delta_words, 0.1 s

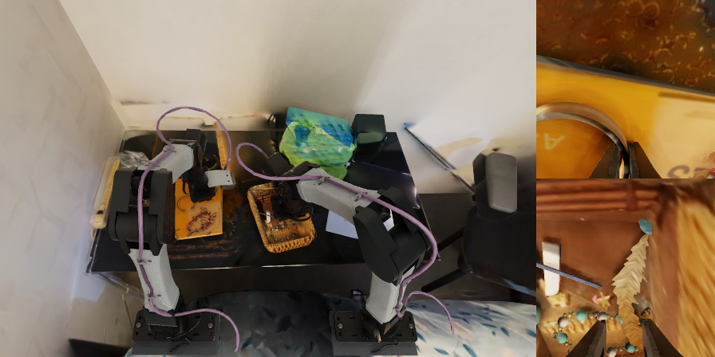R 70 834 383, -1 99 12, 98 -1 19, 21. L -173 858 450, 13 99 2, 28 -2 -96, 5. Camera 893, 1 86 52, 100 -1 0

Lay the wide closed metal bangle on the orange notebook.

R left 2 down 5 near 2 tipaway 0 close 1 L open 13
